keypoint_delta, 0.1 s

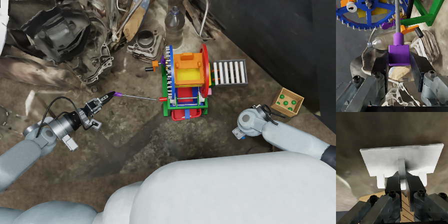R 407 1171 249, 40 87 29, -61 2 79, 8. L -209 975 284, 73 25 63, -28 96 -5, 26. Camera 1194, 0 98 22, 100 0 0

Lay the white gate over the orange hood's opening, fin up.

R495453502493500510502499497 L500500500507476501493525498
